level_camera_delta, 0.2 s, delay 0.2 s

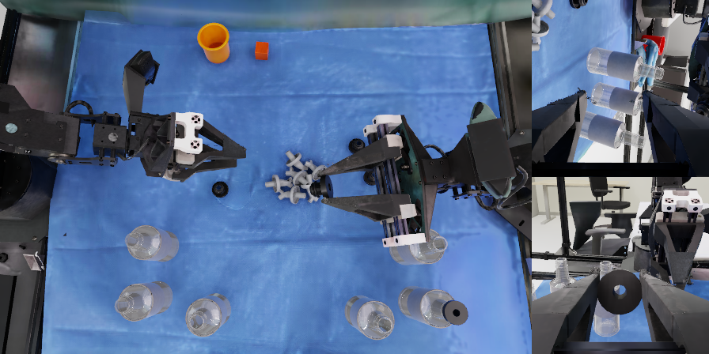R 59 426 93, -98 -16 -10, -10 -1 99, 26. L -63 492 150, 91 42 2, 42 -91 0, 37. Camera 680, -3 97 24, 100 4 0

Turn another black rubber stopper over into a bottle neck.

R528510445509485463474 L486540497501500538501
